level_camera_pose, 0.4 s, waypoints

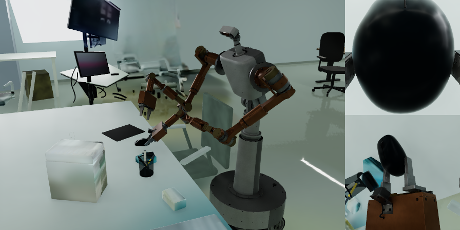R -183 691 1874, -16 82 -54, 42 55 72, 82. L -164 818 1746, -76 65 -9, -6 7 100, 62. Camera 877, 0 34 94, 100 0 0
R454673718484582446542555572082 L459705687424565491494507600062

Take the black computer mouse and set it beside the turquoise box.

R455674719485583446541555573082 L460710681424564489486501599055
